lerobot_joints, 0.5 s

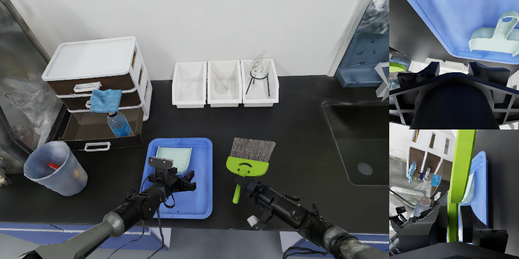R joints 24 85 -23 -35 -47 -90, 293 -68 162, 63 73 -25, 10 -40 -91, 16. L joints -29 81 -35 -26 -6 6, 329 123 134, 73 -35 -59, 26 94 -23, 50. Camera -8 -4 852, 58 11 -81, 7 -99 -9
{"right_j1.pos": 23.8, "right_j2.pos": 85.4, "right_j3.pos": -23.1, "right_j4.pos": -34.9, "right_j5.pos": -46.7, "right_j6.pos": -90.3, "right_grip.pos": 19, "left_j1.pos": -29.1, "left_j2.pos": 81.3, "left_j3.pos": -34.5, "left_j4.pos": -26.2, "left_j5.pos": -5.8, "left_j6.pos": 6.3, "left_grip.pos": 59}

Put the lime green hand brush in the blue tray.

{"right_j1.pos": 23.8, "right_j2.pos": 85.4, "right_j3.pos": -23.1, "right_j4.pos": -34.9, "right_j5.pos": -46.7, "right_j6.pos": -90.3, "right_grip.pos": 12, "left_j1.pos": -38.2, "left_j2.pos": 79.4, "left_j3.pos": -48.3, "left_j4.pos": -7.5, "left_j5.pos": 19.7, "left_j6.pos": -18.5, "left_grip.pos": 59}
